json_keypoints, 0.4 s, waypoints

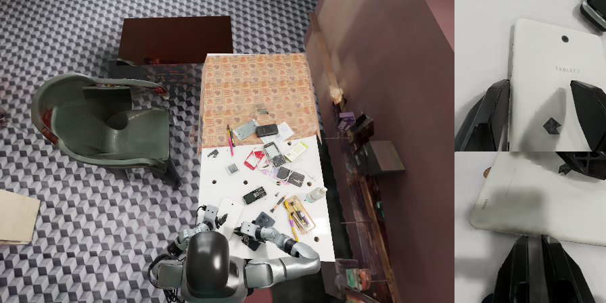R 148 -86 10, 14 83 -55, 96 -25 -14, 9. L 228 -17 18, 59 -50 -63, -43 -86 28, 52. Camera 70 -33 1122, 39 -1 -92, -1 -100 1
{"right": {"points": [131.6, -184.8, 75.3, 133.8, -81.9, 11.9, 162.0, -89.2, 7.8]}, "left": {"points": [156.6, 43.8, 93.0, 212.2, -47.5, 27.7, 243.3, 13.9, 7.7]}}

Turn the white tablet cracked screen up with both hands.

{"right": {"points": [132.8, -171.9, 74.3, 142.4, -69.5, 10.8, 170.5, -78.8, 6.9]}, "left": {"points": [170.0, 48.0, 94.0, 211.9, -51.6, 30.5, 250.8, 4.4, 8.7]}}
